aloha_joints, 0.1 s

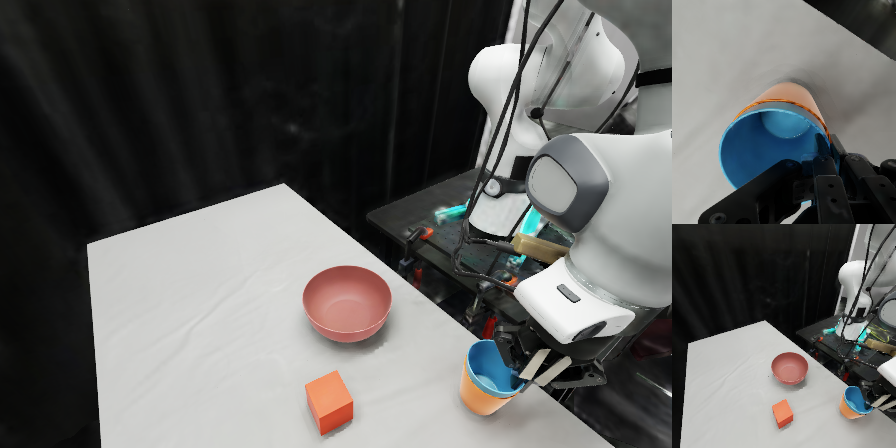R joints 26 14 13 -143 -28 153 32, 357 288 86, 7 -11 -99, -55 82 -13, 6. Camera 698 369 528, -43 -70 -56, -84 54 -3
[0.459, 0.246, 0.223, -2.489, -0.493, 2.676, 0.556, 0.07]

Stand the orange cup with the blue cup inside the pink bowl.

[0.460, 0.246, 0.223, -2.489, -0.493, 2.676, 0.557, 0.00]
